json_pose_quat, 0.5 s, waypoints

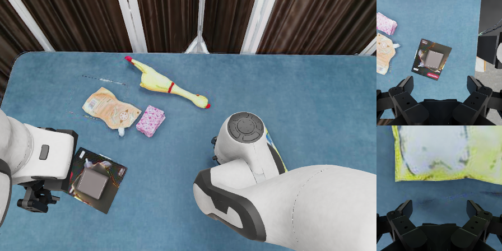R 426 -115 59, 1 -1 -100, -90 -44 0, 85. L 331 252 319, 1 1 -100, -100 1 -1, 85. Camera 232 -8 874, 36 1 -93, 4 -100 1
{"right": {"position": [0.426, -0.115, 0.059], "rotation": [0.000, 0.849, -0.528, 0.005], "gripper": 0.085}, "left": {"position": [0.331, 0.252, 0.319], "rotation": [0.009, -0.705, 0.709, 0.002], "gripper": 0.085}}

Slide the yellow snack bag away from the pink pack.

{"right": {"position": [0.433, -0.107, 0.019], "rotation": [0.000, 0.841, -0.541, 0.000]}}
